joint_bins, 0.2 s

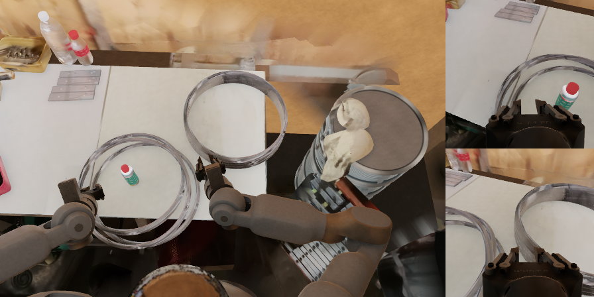R joints -17 57 -56 113 85 -19 64, 503 12 116, 74 24 -63, 34 -94 4, 27. L joints 136 -1 -66 -136 -117 1 -61, 383 349 136, 57 17 -80, 34 -94 4, 27. Camera 28 -41 1259, 40 -1 -91, 3 -100 2

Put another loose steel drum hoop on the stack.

120 148 122 130 124 132 154 70 141 85 129 132 163 152 152 70
